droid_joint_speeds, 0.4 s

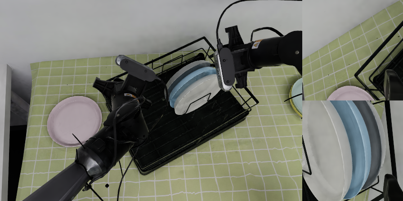R joints 14 97 -87 24 50 -106, 419 -129 248, 49 41 -77, 78 18 60, 17. L joints -43 92 -69 53 49 -42, 383 119 218, 75 12 -64, -27 -84 -47, 15. Camera 89 66 732, 42 -4 -91, -8 -100 0

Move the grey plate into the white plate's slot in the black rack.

[0.02, 0.05, 0.01, 0.01, -0.05, -0.03, 0.83, -0.03, 0.05, -0.04, 0.03, 0.01, -0.02, 0.86]
